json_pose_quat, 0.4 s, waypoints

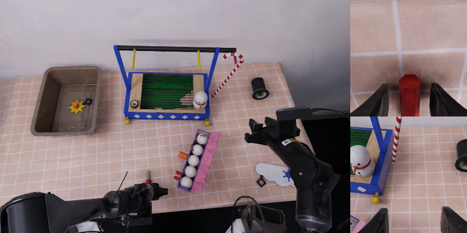R 250 -306 263, 77 6 -63, 6 -100 -2, 39. L 119 43 17, 22 -2 -98, 3 100 -1, 34. Camera 4 -29 856, 43 -5 -90, -8 -100 2
{"right": {"position": [0.250, -0.306, 0.263], "rotation": [0.025, -0.903, -0.023, -0.428], "gripper": 0.039}, "left": {"position": [0.119, 0.043, 0.017], "rotation": [0.109, 0.015, 0.994, -0.007], "gripper": 0.034}}

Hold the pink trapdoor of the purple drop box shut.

{"right": {"position": [0.250, -0.304, 0.261], "rotation": [0.025, -0.905, -0.027, -0.425], "gripper": 0.035}, "left": {"position": [0.119, 0.045, 0.020], "rotation": [0.107, 0.013, 0.994, -0.003]}}
